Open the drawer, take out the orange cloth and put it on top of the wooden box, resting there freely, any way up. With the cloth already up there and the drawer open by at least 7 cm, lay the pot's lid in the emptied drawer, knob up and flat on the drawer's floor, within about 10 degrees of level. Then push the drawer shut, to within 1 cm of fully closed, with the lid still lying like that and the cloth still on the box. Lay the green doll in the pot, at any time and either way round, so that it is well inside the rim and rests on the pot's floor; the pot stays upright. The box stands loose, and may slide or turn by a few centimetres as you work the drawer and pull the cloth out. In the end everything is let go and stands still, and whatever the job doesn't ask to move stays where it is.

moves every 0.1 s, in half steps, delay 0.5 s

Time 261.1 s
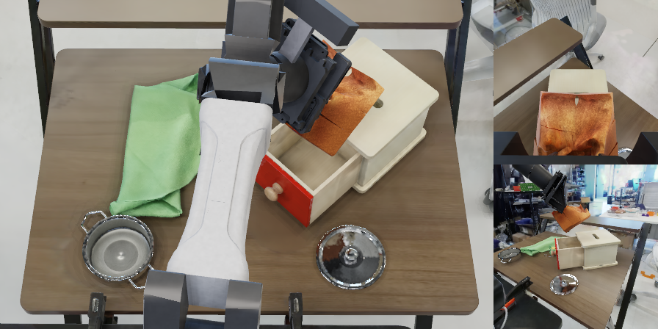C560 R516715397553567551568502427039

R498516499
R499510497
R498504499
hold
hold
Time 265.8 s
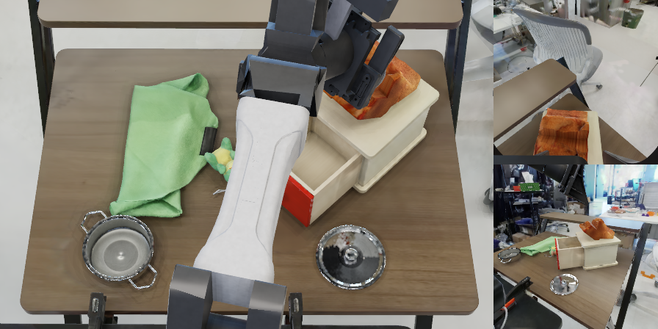C560 R531707404560552560570501428066

R495516452507498504500
R501530461507494504500
R510532469508492503495
R518530471509492501493
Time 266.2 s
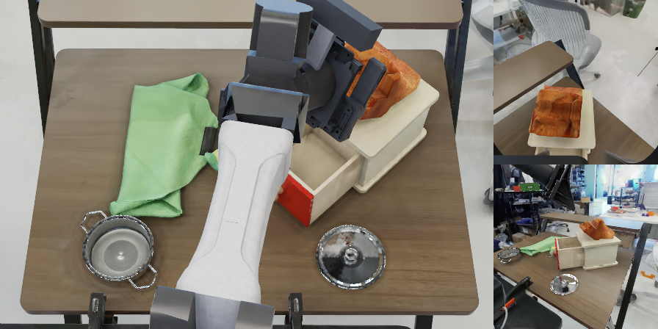C560 R525710394558557558570500429059

R519526474509490501495
R515524476512488500496
R515524476511486502500
R515526476509486501494
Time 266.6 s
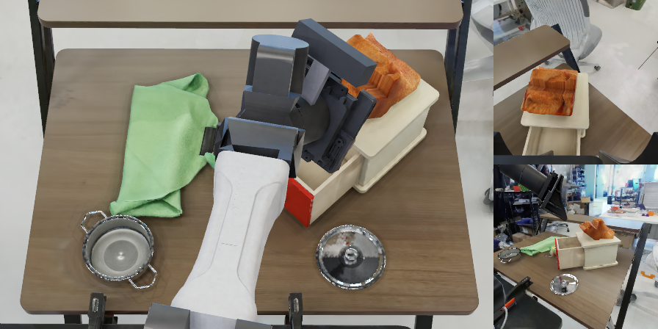C560 R524718385555561556572499430053

R514526478509486501500
R513530475510488499492
R514534474513488499500
R516530475514488497500
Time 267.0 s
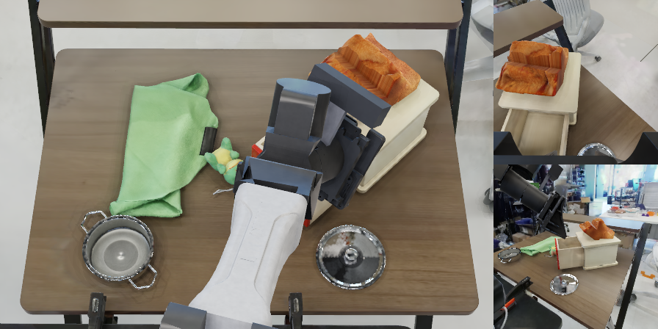C560 R527730378552566555574499433041

R514522485515492495500
R512510496518494495500
R508504505518496495500
R505508503515496495500
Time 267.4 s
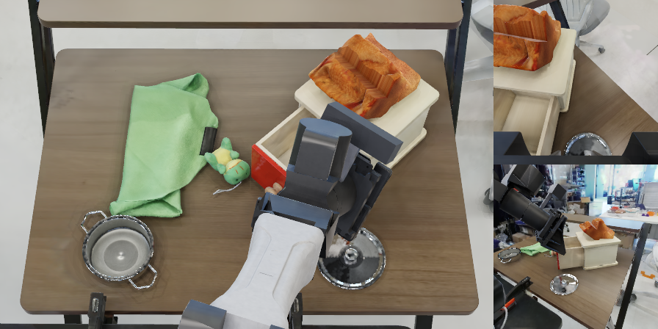C560 R529742372547569555577499437033

R504510500509498496500
R505516496507498497500
R503520495
R501522491
